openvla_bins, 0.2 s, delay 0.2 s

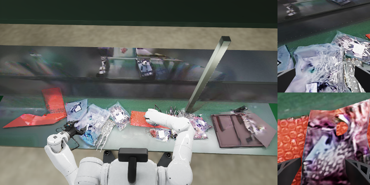R 121 247 1467, 10 26 96, 96 22 -16, 58. L -425 231 1217, 33 -32 89, 91 35 -21, 90. Camera 1387, -1 -54 -84

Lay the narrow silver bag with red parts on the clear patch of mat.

128 128 128 128 128 128 138 128 128 128 128 128 128 255
